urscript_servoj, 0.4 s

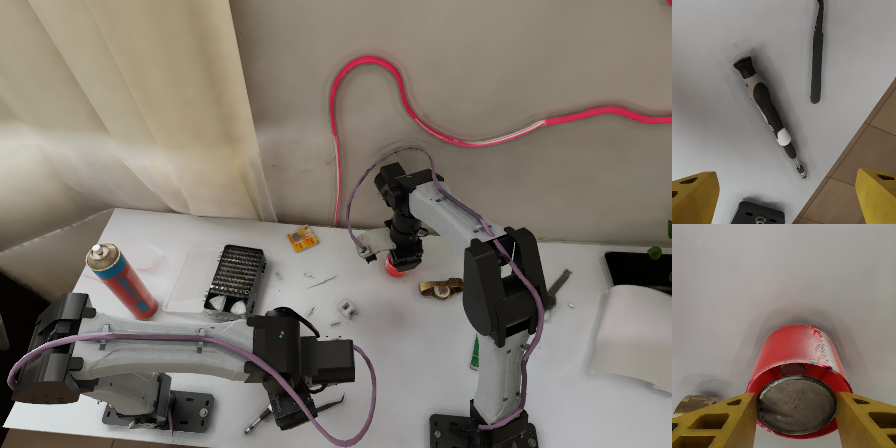R joints 26 119 94 -67 0 -83, 347 -142 60, -3 -3 -100, 94 33 -4, 39. L joints -82 88 69 -71 0 -17, 37 53 122, -1 0 -100, -91 -43 1, 70. Camera -95 -19 878, 53 2 -85, 8 -100 2
servoj([0.4552, 2.0835, 1.6390, -1.1708, 0.0052, -1.4493]) # right
rq_move(150) # right
servoj([-1.4234, 1.5288, 1.2013, -1.2430, 0.0033, -0.2921]) # left
rq_move(66) # left

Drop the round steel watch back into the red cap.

servoj([0.4440, 2.0487, 1.6126, -1.1386, 0.0053, -1.4650]) # right
rq_move(164) # right
